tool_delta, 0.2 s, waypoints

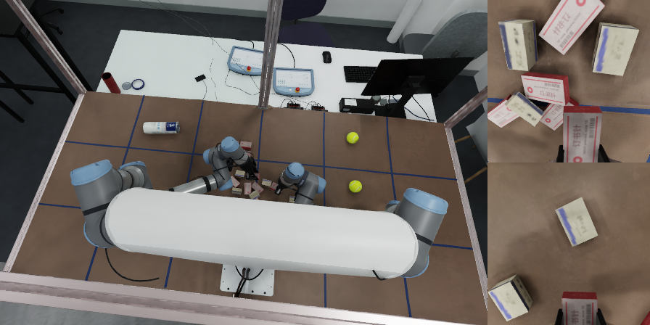R 211 1506 556, -14 99 7, -50 -1 -86, 38. L 88 1484 622, 47 86 -17, 12 13 98, 38. Camera 1573, 1 90 43, 100 -1 0

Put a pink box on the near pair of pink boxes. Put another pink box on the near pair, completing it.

R500500500500500500462 L507509496499501501462
